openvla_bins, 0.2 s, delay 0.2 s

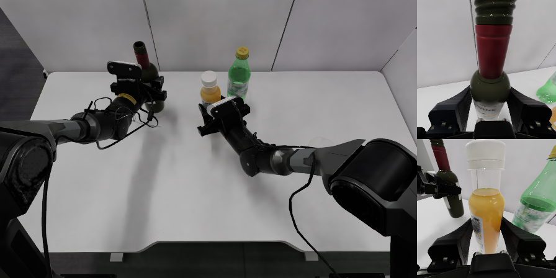R 9 -95 699, -46 -64 61, 88 -43 22, 53. L -164 -167 710, 21 -62 76, 97 19 -11, 61. Camera 683, 0 -50 -87

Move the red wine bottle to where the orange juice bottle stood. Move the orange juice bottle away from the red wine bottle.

132 138 133 128 125 124 33 151 125 130 128 134 139 54
